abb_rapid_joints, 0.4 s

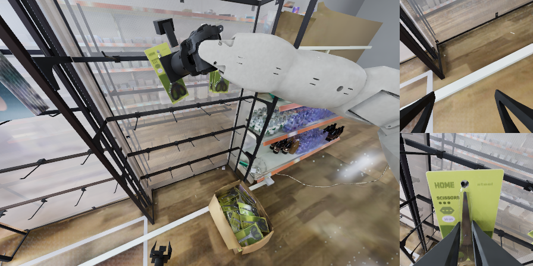R joints -105 -35 79 110 -110 -34 -50, 619 84 1210, 86 45 -24, 50 -83 25, 18. L joints 8 6 -3 -7 -19 -53 -14, 397 294 147, 93 -2 -37, -14 -95 -28, 89. Torso joints -529. Base. Head -9 35. Camera 158 51 1257, 80 -13 -58, -17 -99 -1
T_ROB_R: MoveAbsJ [-105.4,-34.9,79.0,110.4,-110.3,-33.8,-50.2], vmax, fine, tool0;
T_ROB_R: g_MoveTo 17.7;
T_ROB_L: MoveAbsJ [7.5,5.9,-3.3,-6.8,-19.0,-52.9,-14.2], vmax, fine, tool0;
T_ROB_L: g_MoveTo 89.4;
Set_torso [-529.4];
Set_base [0.0,0.0,0.0];
Set_head [-8.9,35.3];

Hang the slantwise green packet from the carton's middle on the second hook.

T_ROB_R: MoveAbsJ [-106.2,-34.5,80.6,109.8,-110.0,-32.1,-49.3], vmax, fine, tool0;
T_ROB_R: g_MoveTo 0.0;
T_ROB_L: g_MoveTo 89.3;
Set_base [0.1,0.1,0.0];
